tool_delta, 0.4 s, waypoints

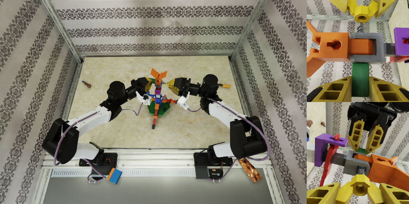R 73 688 479, -97 0 26, -5 -98 -20, 43. L -39 686 497, 80 4 59, -1 100 -5, 19. Camera 966, -2 87 49, 100 2 0

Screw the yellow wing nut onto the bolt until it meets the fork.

R499501493500499499457 L500500500500500500481
